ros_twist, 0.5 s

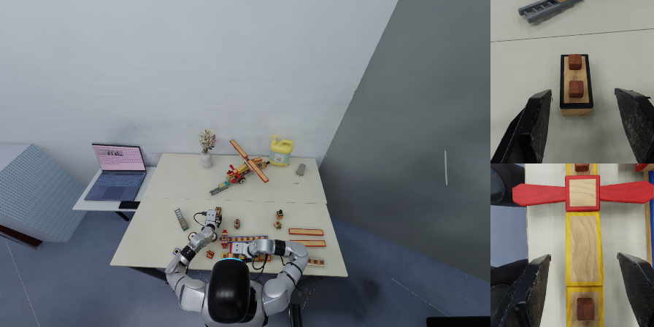R 192 -16 60, 1 44 -90, 100 -2 0, 51. L 398 142 58, 85 -11 -52, -12 -99 0, 51. Camera -57 -44 1066, 65 2 -76, 3 -100 -1

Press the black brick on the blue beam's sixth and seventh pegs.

right_twist: {linear: {x: 0.000, y: 0.000, z: 0.000}, angular: {x: 0.00, y: 0.00, z: 0.00}}
right_gripper: {position: 0.052}
left_twist: {linear: {x: 0.000, y: 0.000, z: -0.001}, angular: {x: 0.00, y: 0.00, z: 0.00}}
left_gripper: {position: 0.051}
